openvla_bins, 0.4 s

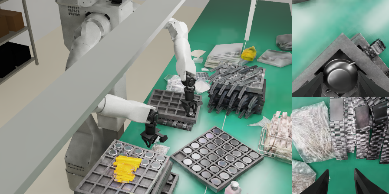R 25 268 1875, 0 83 56, -62 45 -65, 36. L 283 97 2055, 13 92 36, -87 28 -40, 47. Base. Camera 1337, 0 -83 -56

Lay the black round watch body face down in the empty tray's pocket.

128 128 128 128 128 128 103 129 128 130 128 128 128 108 128 128 128
